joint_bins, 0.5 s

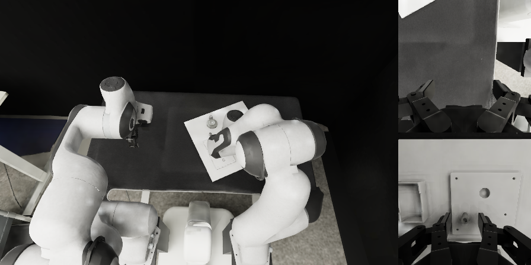R joints 17 12 -3 -153 2 164 122, 406 -152 44, 0 0 -100, -43 90 0, 42. L joints 0 -41 -1 -154 -1 113 45, 329 243 318, 1 0 -100, -100 0 -1, 85. Camera -122 -15 1177, 48 1 -88, 3 -100 1

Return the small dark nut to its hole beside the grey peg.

128 129 128 128 128 129 128 5 128 128 128 128 128 128 128 255
